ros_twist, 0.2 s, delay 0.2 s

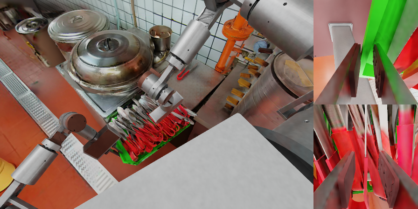R 374 -271 112, 27 -23 -93, 13 -95 28, 24. L 351 20 -3, -41 -38 -83, 18 -93 33, 13. Base. Head -30 56. Camera 53 -30 764, 50 -28 -82, -49 -87 0

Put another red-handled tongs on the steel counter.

right_twist: {linear: {x: 0.000, y: 0.000, z: 0.000}, angular: {x: 0.00, y: 0.00, z: 0.00}}
right_gripper: {position: 0.000}
left_twist: {linear: {x: 0.000, y: 0.000, z: 0.000}, angular: {x: 0.00, y: 0.00, z: 0.00}}
left_gripper: {position: 0.000}
cmd_vel: {linear: {x: 0.000, y: 0.000}, angular: {z: 0.00}}
head: {pan: 0.00, tilt: 0.00}
